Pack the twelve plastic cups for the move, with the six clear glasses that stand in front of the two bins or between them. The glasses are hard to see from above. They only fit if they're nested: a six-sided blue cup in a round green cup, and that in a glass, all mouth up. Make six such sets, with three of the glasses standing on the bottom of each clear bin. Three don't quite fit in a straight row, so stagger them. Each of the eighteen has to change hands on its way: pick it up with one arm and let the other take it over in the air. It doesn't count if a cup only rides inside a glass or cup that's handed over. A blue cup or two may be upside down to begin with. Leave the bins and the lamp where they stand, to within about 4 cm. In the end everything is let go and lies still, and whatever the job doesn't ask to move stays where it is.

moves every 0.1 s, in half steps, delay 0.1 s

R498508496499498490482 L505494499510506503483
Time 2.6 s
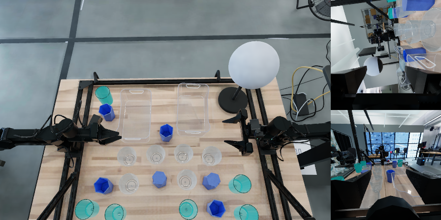C565 R560705321400497501501500600080 L457710315600509501491598515080

R497516493499498478482 L509490496520510505483
R495522490498496468472 L513484494528514508472
R493528489497496463482 L516482493531518510481
R494530491495498462473 L519480495534518509472
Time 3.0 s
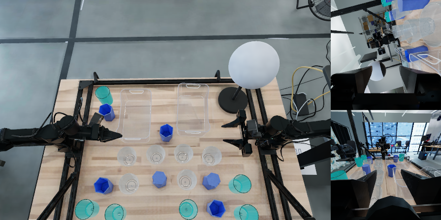C565 R559709319401517499499501600046 L459708315599514495488594532047

R495528490495496462481 L519484493534520509481
R495530490497496463489 L518484494533518511490
R493528489497496463500 L518482494533518511500
R494530487497494463500 L517482492533518511500
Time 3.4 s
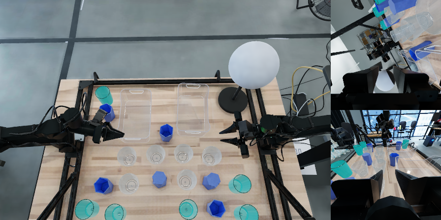C565 R558715317409542496497504600028 L462704314596523485489583555029

R495530490495496462500 L517482492533518508500
R493534489496496460500 L518482494533518508500
R490534489499496464500 L516484496531516510500
R494524491497496477500 L511490497521512508500
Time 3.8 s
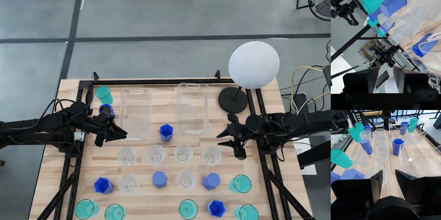C565 R557723315425566492496507600028 L466701313592534480491568573029

R496522495498498487500 L507494497513508506500
R495518497500500493500 L505496499510506503500
R495520497500500493500 L504494498510506503500
R495516497500500493500 L504496500508504502500
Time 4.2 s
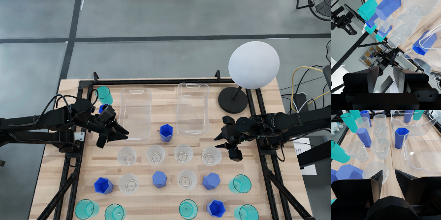C565 R556727314430571491495509600028 L467700313590538478493561579029

R497512498 L505498499506504501500
R496510500500500496500 L504500498506504501500
R496508500 L503498499506502501500
R497510498498498496500 L503498499505502503500
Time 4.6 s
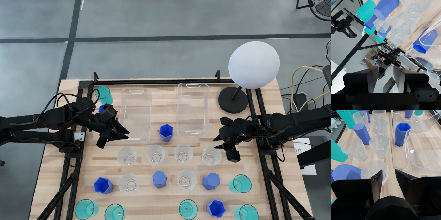C565 R556730314433573491496509600028 L468699313589539478495558581029

R497508498498498496500 L503500499505502503500
R498506499
hold
hold
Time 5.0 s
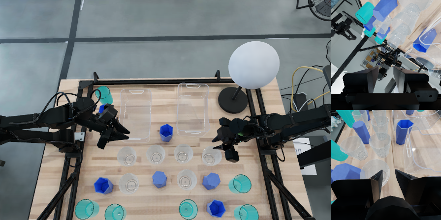C565 R555731313434574489496510599028 L468699313589541478495556583029

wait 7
R489514498
R480528495502500501500
R479538496
R482538499
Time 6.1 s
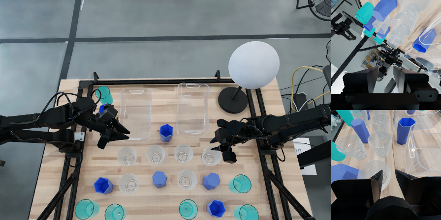C565 R552735313433574490495509599028 L468699313588541478495556583029

R488528500500500500489
R494518499500500500489
R497508498500500500476
R500504500500500500482
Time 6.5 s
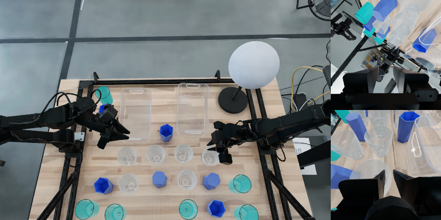C565 R551739313433574490495509599007 L468699313588541478495556583029

R500500500499500502494
R500500500500500500494
R501500498498500499494
R500480500 L511498497509508501500
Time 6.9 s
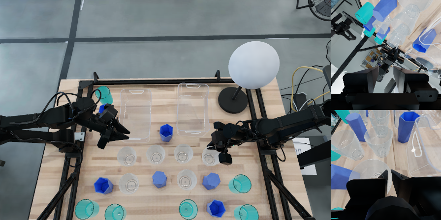C565 R551739313433574490495509599007 L468699313588541478495556583029

R500460500 L521498496517516503500
R497438501500502500494 L526496495522520502500
R493428500 L527498493522520502500
R492430502499504502494 L525500494518516501500
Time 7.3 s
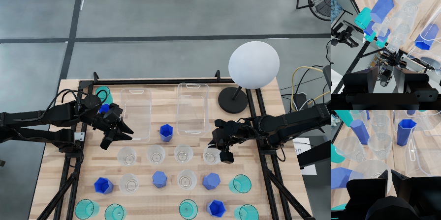C565 R550729313434574490496509599007 L473698312585546473504545589029

R482434503499508502494 L523498493518516501500
R471434506499514502494 L525498494518516501500
R464432506499516502494 L525498494520518503500
R454442507499522502494 L527498493522520502500
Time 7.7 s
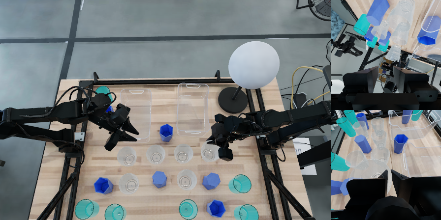C565 R545717314433574495504509599007 L478698312581550469514534593029

R444450511500526500494 L533496492527522502500
R458468507500518500494 L523498493518518501500
R458476507499520502494 L524498496520518503500
R447480510499524502494 L532500494524522503500
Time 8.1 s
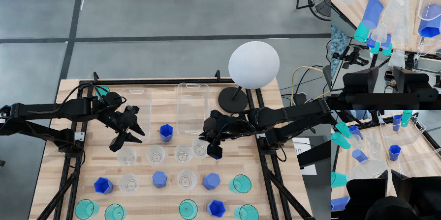C565 R536710315433574505517509598007 L483698311575556466526521594029

R434480512499530502494 L538498491529526502500
R434484512499530502494 L540498492529526502500
R461492507500518500494 L523498493518516501500
R464492506499516502494 L522500495515514502500
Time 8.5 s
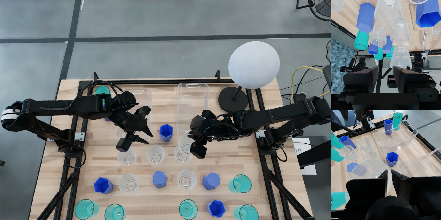C565 R524708317435574518536509593007 L490698309569563464543504590029

R460494508500518500494 L525500494518514501500
R458492507499518502494 L526502492520516503500
R477492503499512502494 L515500495511510502500
R482494503499508502494 L514504497506506501500
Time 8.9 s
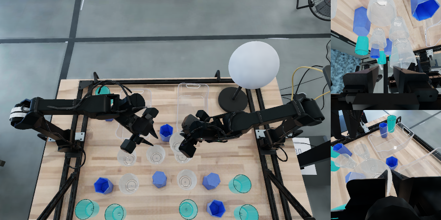C565 R517707318437574524545509589007 L494698308564568465551496586029

R479494504499508502494 L516506496507504500500
R479496504500510500494 L516506493507506500500
R485496502500508500494 L515504495504506500500
R487496502500506500494 L512502496504504500500
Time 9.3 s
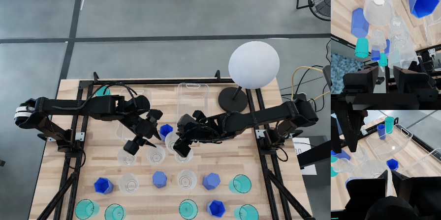C565 R514707319439574528550508586007 L497699307563569465554493584029

R487494502499506502494 L509502496504504500500
R489496503 L507502497
R489496503499506502494 L508502498504502500500
R490496501 L508502498504502500500
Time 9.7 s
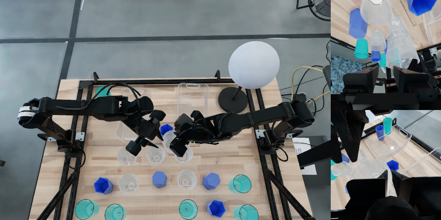C565 R512707319440574530552509585007 L499699307562571466556491583029

R492494502 L507502497
R497498501
hold
hold
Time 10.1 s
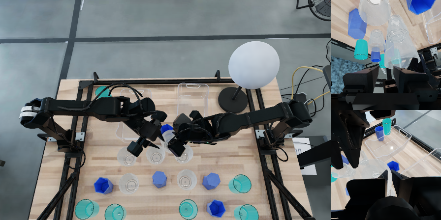C565 R511707320440574531554509584007 L500700306562571466556490582029

hold
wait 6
L515510490
L530522481
L533530480500500500500
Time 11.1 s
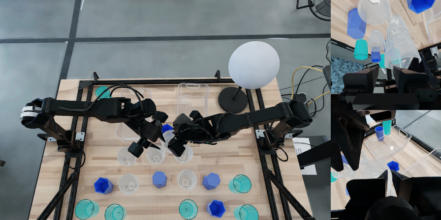C565 R511706320440574531554509584007 L503702304562571466557490582029

L528528484
L520522491500498500489
L512516496500498500489
L504508498500500500476
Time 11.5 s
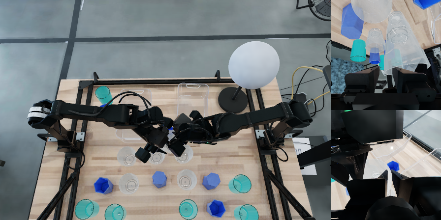C565 R511706320440574531554509584007 L507706302562571467556490582019

L501504498500500500481
L498502499500500500492
L498502499500500500494
L497504501499500502494
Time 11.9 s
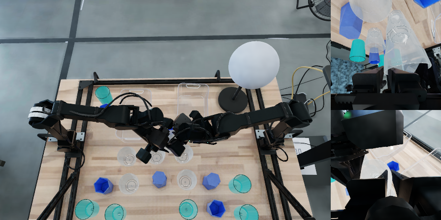C565 R511707320440574530554509584007 L507706302563570467556489582007

L499500502499500502494
R501496498500502500520
R504494498500502500520
R517478492500500500515
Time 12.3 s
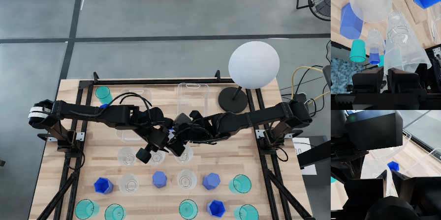C565 R511705319439573531554510583024 L507707302562571467556490582007

R527468486
R533470473503492499500 L493498515501494498494
R533482461503486499500 L487498529501488498494
R526504453504478498500 L479502550500482500494
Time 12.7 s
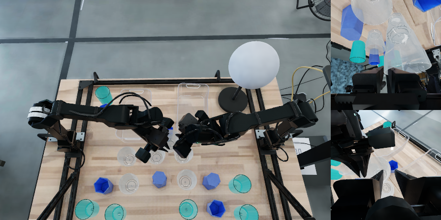C565 R517699314438573529550509586025 L506707305563571469553490584007

R520518451507472497500 L474500559498478499494
R516528451508470498500 L470502564500476500494
R516530451505470499500 L472502565500476500494
R516532451505472499500 L472502565500476500494
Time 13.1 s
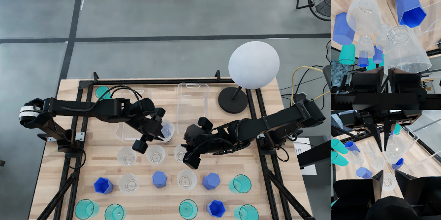C565 R520703305434572519533505594025 L500707317567571479539490592007

R516532451507470497500 L470502564500476500494
R514532450507470497500 L469502566500476500494
R514532450505470499500 L470502564500476500494
R516532451507472500500 L470502564500476500494
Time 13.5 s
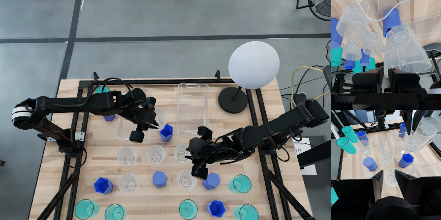C565 R523709295431572508513501599025 L494708330570571491523490597007

R516532451507470500500 L469502566500476500494
R516532451505470499500 L469502566500476500494
R515534453505470499500 L470502564500476500494
R515532453507472497500 L469500566500476500494
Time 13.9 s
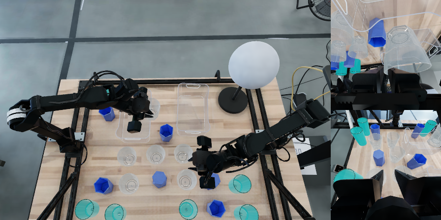C565 R527714286431572496493498600025 L487708343570571503507490599007

R515532453508472498500 L469500566500476500494
R513536452507472500500 L470506568501476498494
R511540455507472500500 L470514564500478500494
R509536459505474499500 L475514553500480500494
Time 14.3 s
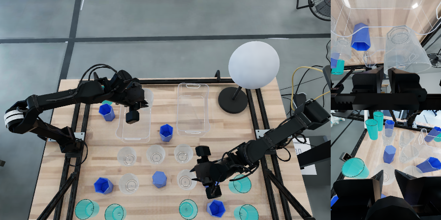C565 R529720277432572487474493596025 L481709356569571514490490599007

R507524474504484498500 L484510535500486500494
R503522480501488498500 L488518523500492500494
R501524482503490499500 L491522518500494500494
R500526484503492499500 L493522515500494500494
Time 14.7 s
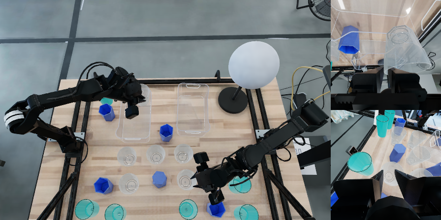C565 R529724272434573481465493593025 L478712362568571519483490598007

R501522487502492497500 L494520513
R501516491 L495516511501496498494
R500514493501496498500 L497512510
R500512493 L499510506
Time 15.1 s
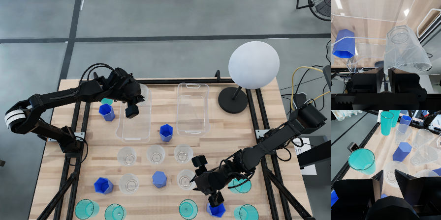C565 R530727270435573479461492592025 L477716364568571521480490597007

R501512494502496501500 L499508506499498502494
R503512495 L497510505
R501512494501496498500 L500508504500498500494
R500512496 L496510507
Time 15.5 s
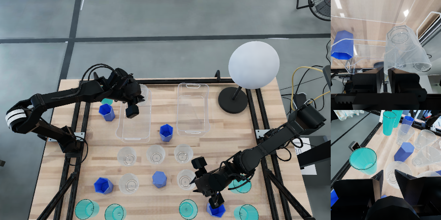C565 R530729269435573478459491591025 L477717365567571522479490597007

R502510497 L498506503
R501504498 L499504502
R503504499
hold
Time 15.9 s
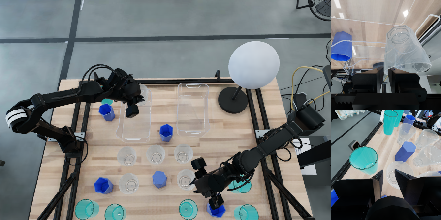C565 R530730269436573478459491591025 L476718365567571522479490597007

R500504500
R502504501
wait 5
R495512497 L502518501
R492522498 L501534503
R488530497 L502556501
R488532497 L500566500
R488532497 L500572500
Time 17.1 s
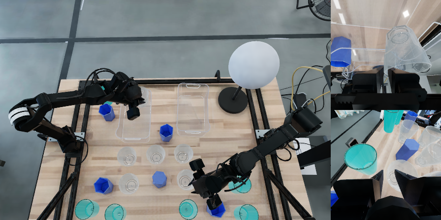C565 R528735268436573478459491591025 L477728366567571522479490597007

R489528495 L500568500
R492520498500498500492 L500550500
R494512499500498500492 L500532500
R497506501500500500477 L500514500500498500516
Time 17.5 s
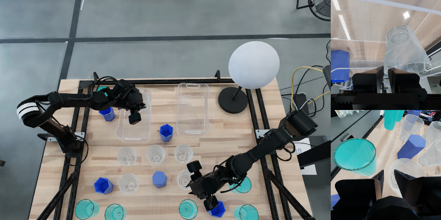C565 R526739267436574477458491590018 L476738366567571522478490597007

R498502499500500500482 L498506499500498500516
R498498499502500501493 L498502499500500500513
R500500500500500500493 L498504499
R498500499500500500493
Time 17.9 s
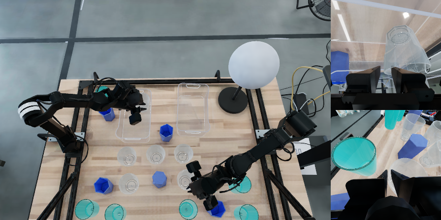C565 R526740267436574477458491590008 L477738366567570523478490597022

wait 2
R500480500 L490478497
R502464501 L484452492
R499436502 L493428465497494498500
R498420503 L508416437493490496500
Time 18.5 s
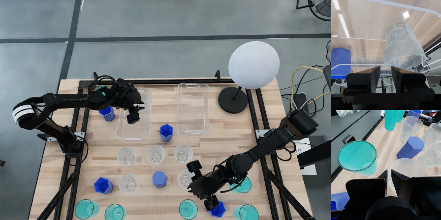C565 R526734267437574478458491590008 L475730363567571522478490597022

R491410515 L520426425491488495500
R484410526499498502493 L521438431493486496500
R477422542499496502493 L522446436492486498507
R471432548502494501493 L523448439492488498507
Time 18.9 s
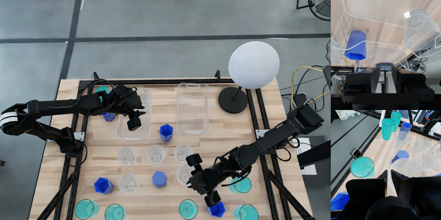C565 R523717272436574477457492590008 L479717349566571525468495595024

R481462531 L514470466497492498500
R494486510 L503488490
hold
hold
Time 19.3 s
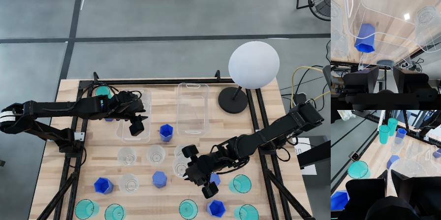C565 R521712276437574476455491589008 L480714344566571526465498594028

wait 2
R488494516500498500493 L507480481497498498500
R477490533500496500493 L514464462495494497500
R472488546500496500493 L517456449494492499500
R472488546500494500493 L515452448494490499500
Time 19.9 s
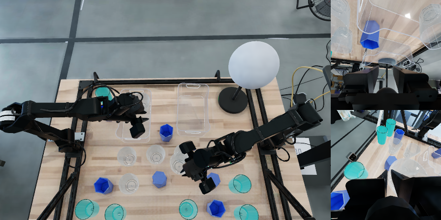C565 R517711281438574475454491588008 L483708338566570527462500593028

R479492534 L512464461494492499500
R478492536500496500493 L512466461495492497500
R473490540502494501493 L516460454494490499500
R478490536 L514464462497492498500
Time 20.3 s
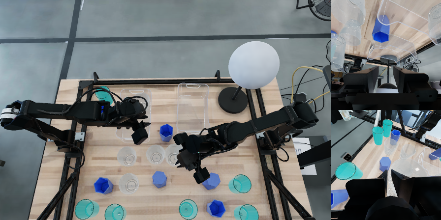C565 R512709290439574472451492587008 L486700328565571528457503590028

R477492538500494500493 L514472466496492500500
R471488543 L518476462496492500500
R470486550500494500493 L529482457494492499500
R474488543 L535494462495492497500
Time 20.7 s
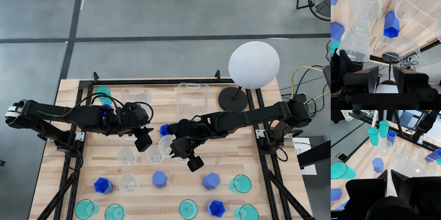C565 R507707298439574471449492585008 L490695321564571530452507587028

R486494522 L535518481497494498500
R496500507 L532536498
L527542509
L521540508
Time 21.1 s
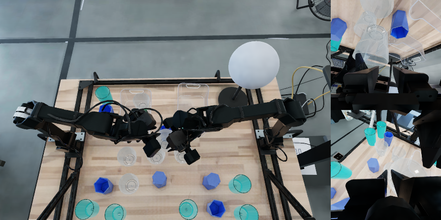C565 R505706301440574470447491584008 L496700319564571531449508586028

L523534509
L528532512
L522522511500500500490
L512514507500500500490
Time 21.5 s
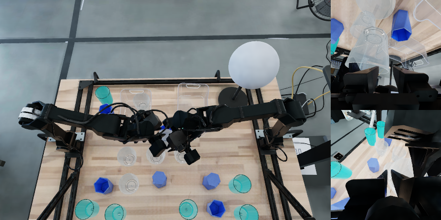C565 R505707301440574470447491584008 L500706321564571531449508586025

L503506502500500500476
L500504500500500500481
L500504500499500502490
L500502500499500502490
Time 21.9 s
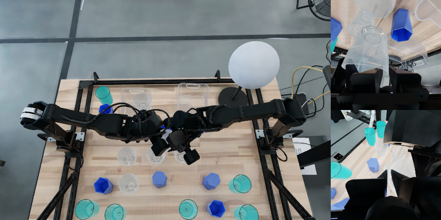C565 R505707301440574470448492585008 L501707322564571531449508586011

L500500500500500500491
R503496499500498500519
R503492502500498500519
R516476508500500500515 L499500497500502500493
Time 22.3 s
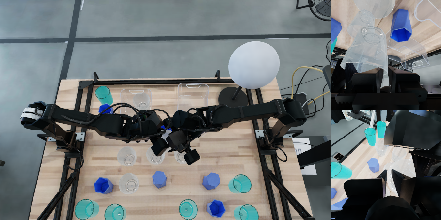C565 R505705301440573469446491584024 L500708321563571530450508586008

R527468514 L502498501500500500493
R538476511499506502500 L488498512500502500493
R542492507499510502500 L476498520501504498493
R539524498498516503500 L458502535502508501493
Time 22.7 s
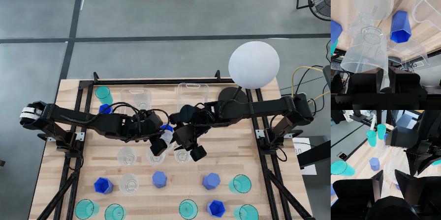C565 R512700303438573471449491586026 L498708323563571530451508587008

R532544489498520503500 L449504542502510501493
R525550490498520503500 L449502542500510500493
R523550488498520503500 L450504540500512500493
R524552487497520505500 L446502542501512498493
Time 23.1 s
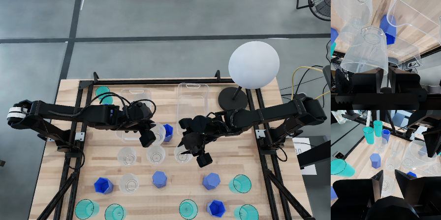C565 R518709301433571478461491592026 L488708332565571525456508590008

R523550488497518505500 L449504542501510498493
R521552489498518503500 L450510540502510501493
R518552490498518503500 L452514536501510503493
R516548489498516503500 L456512534502510501493
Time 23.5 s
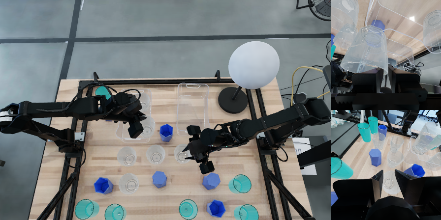C565 R523719298428568486473491596026 L478709340567571521463507593008

R510530495499510502500 L473508521500506500493
R504524498500508500500 L484518511
R499526497500506500500 L489524507500502500493
R499530497 L489526510
